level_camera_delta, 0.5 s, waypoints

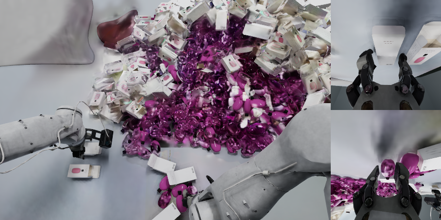R 105 785 24, -3 98 21, -97 1 -22, 43. L -335 781 202, -16 99 -3, 0 -3 -100, 66. Camera 805, 0 90 43, 100 0 0

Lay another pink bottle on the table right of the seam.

R501493499500500500487 L502490500500500500501
